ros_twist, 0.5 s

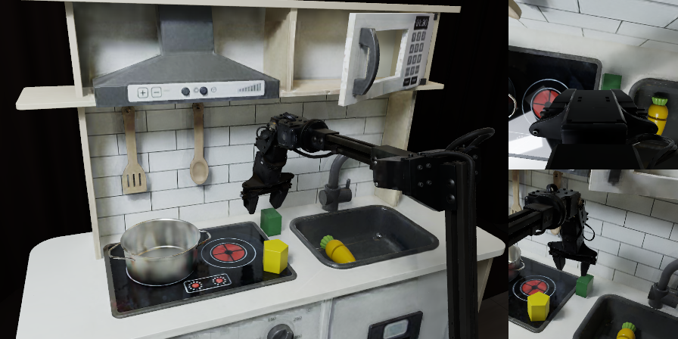R 416 22 72, 32 1 -95, 8 -100 1, 46. Camera -183 337 398, 84 -41 -36, -43 -90 3

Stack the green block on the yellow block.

twist: {linear: {x: 0.006, y: -0.025, z: -0.020}, angular: {x: 0.02, y: -0.04, z: -0.12}}
gripper: {position: 0.047}
